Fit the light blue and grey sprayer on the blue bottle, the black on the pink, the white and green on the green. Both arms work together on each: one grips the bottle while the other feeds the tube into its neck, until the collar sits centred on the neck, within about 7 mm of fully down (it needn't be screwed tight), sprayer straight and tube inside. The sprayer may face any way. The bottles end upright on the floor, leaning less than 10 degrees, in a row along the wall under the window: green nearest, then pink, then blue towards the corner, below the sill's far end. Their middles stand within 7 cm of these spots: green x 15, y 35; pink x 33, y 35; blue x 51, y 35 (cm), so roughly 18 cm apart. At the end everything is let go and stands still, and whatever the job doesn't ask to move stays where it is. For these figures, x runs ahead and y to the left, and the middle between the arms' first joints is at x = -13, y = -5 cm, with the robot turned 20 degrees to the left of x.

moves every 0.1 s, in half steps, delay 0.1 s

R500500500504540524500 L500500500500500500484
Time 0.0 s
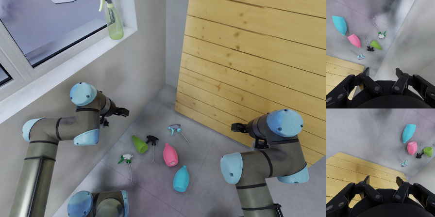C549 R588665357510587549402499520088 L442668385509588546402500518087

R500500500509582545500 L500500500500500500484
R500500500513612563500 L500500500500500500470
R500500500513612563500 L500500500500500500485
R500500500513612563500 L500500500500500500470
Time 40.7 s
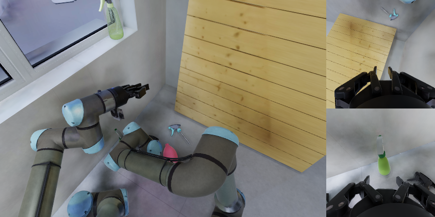C549 R446745377448577538574518565087 L478628392562530572422533554041

R505494491478512482500 L500500498472494501500
R503496492480510484500 L498502500474494501500
R503496494482510486500 L500502500476494502500
R503496494482510486500 L500502500476496502500
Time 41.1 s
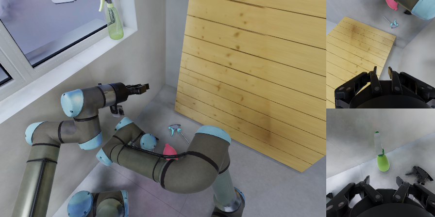C549 R446744375459586530579518558087 L478628392560542568420541545041

R503498494485508488500 L500502498478496502500
R503498494485506490500 L500500498480496502500
R503498494487506491500 L500500500482496504500
R504498496487508491500 L500502500484498504500
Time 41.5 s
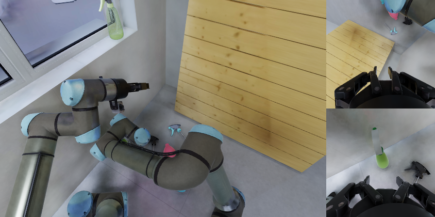C549 R447743374467591523583517552087 L478628392557552564419545537041

R504498496489506491500 L500502500486498503500
R502498498489506491500 L500502498486498503500
R504498498491506491500 L500500500486498503500
R502498498489506491500 L498500500486498503500
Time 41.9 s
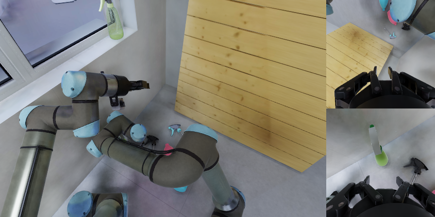C549 R447742373473595518586516548087 L478629392555559559417546532041

R504498496489506491500 L500500500486498503500
R502498496489506493500 L500500498486498505500
R504498496489506493500 L500500498486498505500
R504498496489506491500 L498502500486498505500
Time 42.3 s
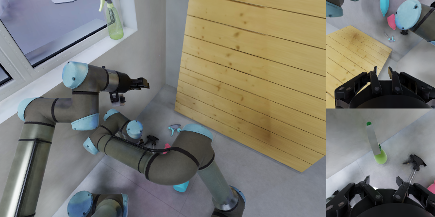C549 R448742372478597513589514544087 L478629392553565555415546527041

R504498496489506491500 L500502500486496503500
R504500498493506493500 L500502500490498503500
hold
hold
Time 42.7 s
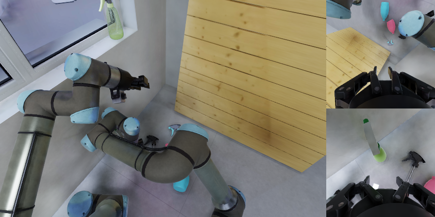C549 R448742372483598508591512540087 L478629392550570550414546522041

hold
hold
R536506514495502494500
R623520544486508483500
R730532567475516472500
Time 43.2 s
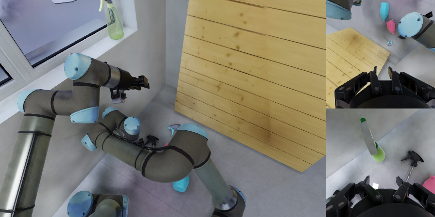C549 R455743374487599505592510538087 L478629392550570550414546522041

R796536560464522467500
R698522530474514479500
R668514509474512485500
R615506500481508492500
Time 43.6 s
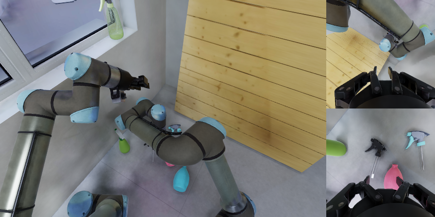C549 R493747382501599490596501528087 L478629392550570550414546522041

R599506500485508493500
R524502498
hold
hold
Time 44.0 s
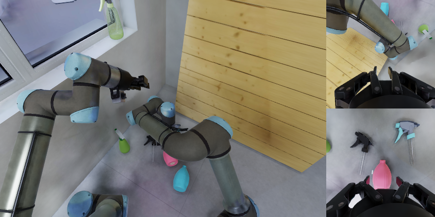C549 R507748382504598482597500525087 L478629392550570550414546522041

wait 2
R499510506498502498500
R499520512
R499522512496502498500
R501524506
R500528502
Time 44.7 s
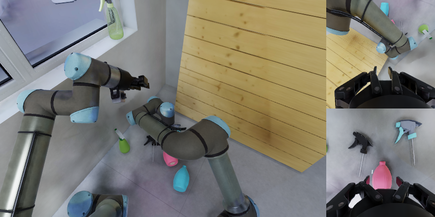C549 R506751383505598481597500524087 L478629392550570550414546522041

R502534498
R502536498
R502526498
R502526498
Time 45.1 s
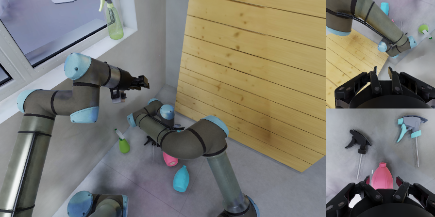C549 R506756383505598481597500524087 L478629392550570550414546522041

R502528498
R502536498
R500536498
R502528496
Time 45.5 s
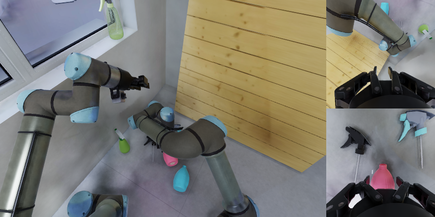C549 R506761383505598481597500524087 L478629392550570550414546522041

R500520498
R500514498
R500512500498500500460
R500508498500500500460
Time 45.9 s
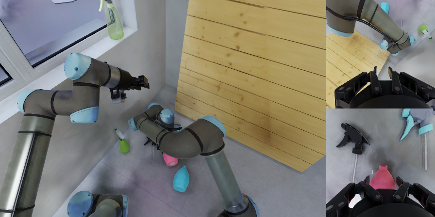C549 R506765383505598481597500524087 L478629392550570550414546522041

R500504500500500500460
R502502500500500500460
R500502500500500500460
R500502500500500500460
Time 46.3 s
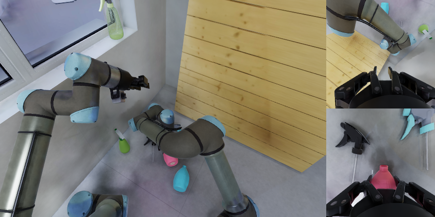C549 R506765383505598481597500524073 L478629392550570550414546522041

R500494500
R500486500
R500480500
R500484502
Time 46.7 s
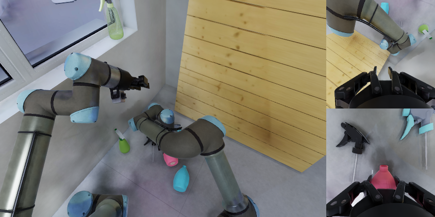C549 R507764383505598481597500524073 L478629392550570550414546522041

R504488504505502508490 L502496502
R509490505512502515490 L504494504
R511488505516504518490 L506494503
R509490505514504517490 L506496503
